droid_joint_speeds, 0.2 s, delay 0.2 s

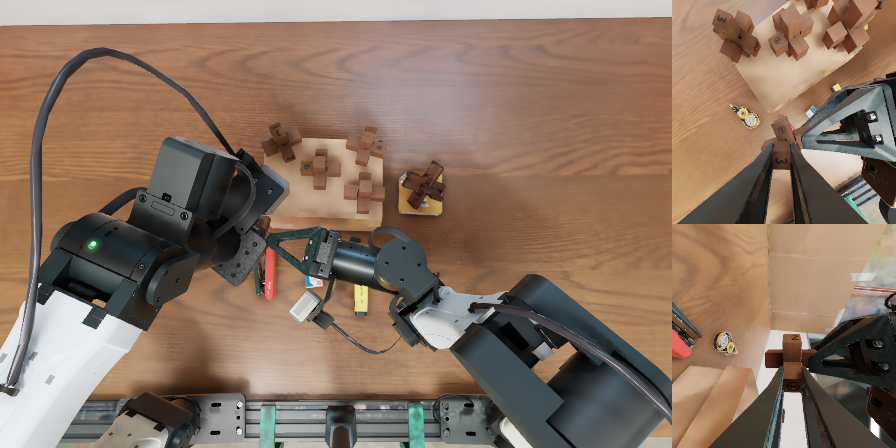R joints 41 111 29 81 -34 -96, 258 94 159, 27 96 -1, -10 4 99, 17. L joints -25 77 65 -57 4 14, 267 126 188, 31 -19 -93, -61 -79 -4, 18. Camera 145 4 705, 25 1 -97, 0 -100 -1

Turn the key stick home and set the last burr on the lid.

[0.00, 0.00, 0.00, 0.00, 0.00, 0.00, 1.00, 0.08, 0.09, 0.09, -0.10, 0.15, 0.70, 1.00]
